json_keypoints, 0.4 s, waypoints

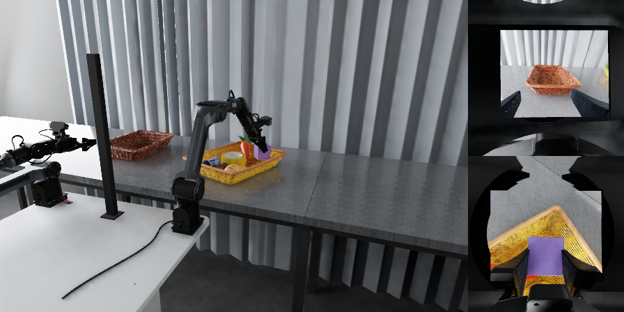R 476 -431 87, 26 -44 -86, -84 -54 3, 49. L 185 276 129, 99 -7 -9, -6 -100 4, 100. Camera -857 -723 493, 91 29 -31, 31 -95 1
{"right": {"points": [444.9, -377.7, 189.8, 504.6, -412.1, 85.7, 446.8, -449.4, 87.7]}, "left": {"points": [65.9, 283.9, 139.9, 181.2, 216.0, 131.3, 188.9, 335.4, 125.9]}}

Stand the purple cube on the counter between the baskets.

{"right": {"points": [443.0, -377.2, 197.6, 495.0, -417.1, 94.3, 455.7, -443.0, 95.3]}}
